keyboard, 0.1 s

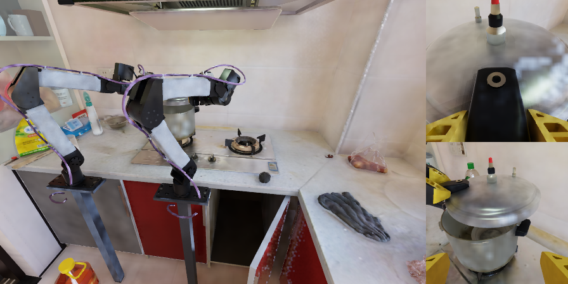R -59 223 835, -54 18 82, 84 2 55, 74. L -275 247 942, 68 35 64, 69 0 -73, 45. Camera 542, 0 48 88, 100 0 0

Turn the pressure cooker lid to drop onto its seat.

L> a3 f1 w3 e1 x45
